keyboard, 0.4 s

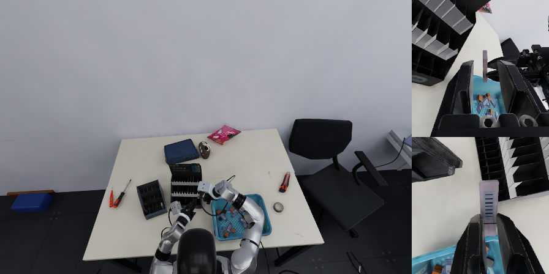R -36 933 411, -56 83 8, 18 3 98, 15. L -92 913 385, 40 23 89, 59 -80 -6, 25. Camera 1077, -3 75 66, 100 3 0

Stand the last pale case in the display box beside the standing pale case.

R> x15 L> a1
